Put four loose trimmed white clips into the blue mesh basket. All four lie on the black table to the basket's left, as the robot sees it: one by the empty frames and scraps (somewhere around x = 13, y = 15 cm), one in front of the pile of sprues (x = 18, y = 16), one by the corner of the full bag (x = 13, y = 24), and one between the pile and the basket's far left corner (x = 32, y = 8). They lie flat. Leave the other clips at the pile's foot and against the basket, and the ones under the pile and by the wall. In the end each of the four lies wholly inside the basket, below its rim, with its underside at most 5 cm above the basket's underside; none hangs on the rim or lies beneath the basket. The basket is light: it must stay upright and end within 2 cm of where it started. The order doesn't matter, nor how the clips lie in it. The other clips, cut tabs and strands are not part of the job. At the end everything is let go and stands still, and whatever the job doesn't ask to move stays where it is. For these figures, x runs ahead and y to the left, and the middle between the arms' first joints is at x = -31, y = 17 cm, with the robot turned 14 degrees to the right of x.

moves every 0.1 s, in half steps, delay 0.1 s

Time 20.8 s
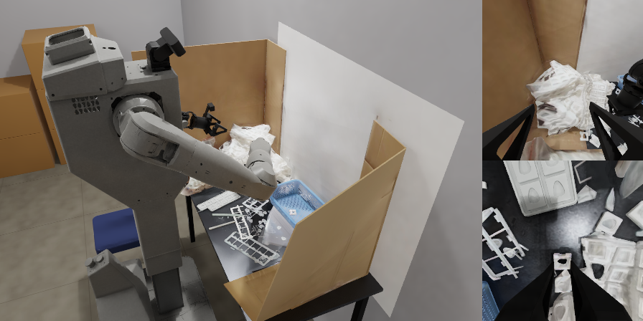C534 R513781609481598493460499592026e516702507 L480725658586536535538500407089e342732586

R511442505
R519438508
R521446506
R510474502
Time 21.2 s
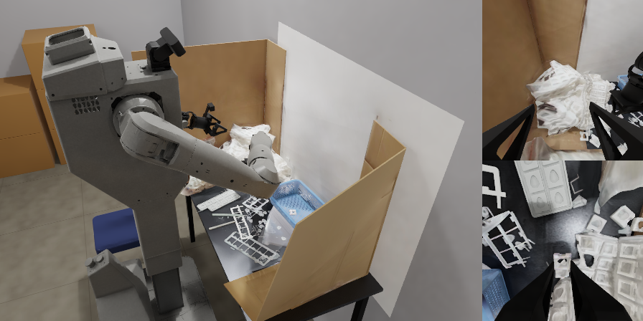C534 R514772610481598493460499592026e518699507 L480725658586536535538500407089e342732586

R504490500e511486500
Re508488501
hold
R506496502
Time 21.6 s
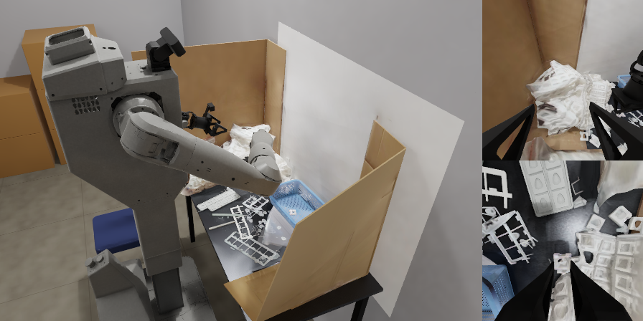C534 R514771609481598492459500591026e519697507 L480725658586536535538500407089e342732586

R506494502
R502496501
hold
hold
